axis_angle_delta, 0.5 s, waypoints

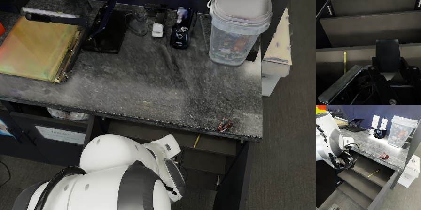R 633 102 161, 45 -2 -89, 4 100 0, 39. Camera 228 6 1110, 54 14 -83, 24 -97 0

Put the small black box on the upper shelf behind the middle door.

position: 9.3 2.9 -9.0; rotation: 0.01 -0.93 0.36 15.2; gripper: 0.0
